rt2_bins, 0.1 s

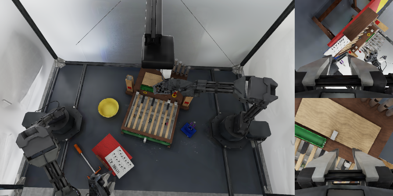R 180 -98 156, 42 1 -91, 24 -97 10, 30. L -263 142 138, 76 -36 -54, 65 38 66, 35. Camera -283 6 998, 43 0 -90, 4 -100 2

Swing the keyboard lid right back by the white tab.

0 130 134 125 134 118 107 132 124 127 123 137 107 118 111
